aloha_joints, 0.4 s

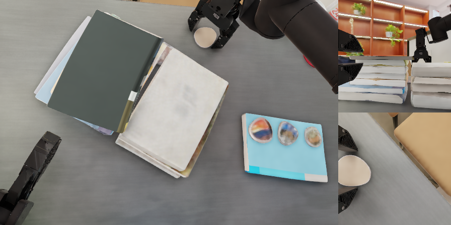R joints -59 -8 59 -38 -132 22 -73, 550 -108 6, 3 -3 -100, -66 -75 0, 66. L joints 53 34 9 -107 -73 -19 42, 257 258 113, 88 -47 0, 0 0 -100, 21. Camera 144 196 733, 26 -25 -94, -6 -97 24
[0.931, 0.601, 0.157, -1.869, -1.279, -0.336, 0.736, 0.20, -1.031, -0.141, 1.031, -0.657, -2.295, 0.378, -1.277, 0.61]

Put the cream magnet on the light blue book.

[0.931, 0.601, 0.157, -1.869, -1.279, -0.336, 0.736, 0.20, -1.028, -0.145, 1.029, -0.670, -2.296, 0.369, -1.279, 0.13]
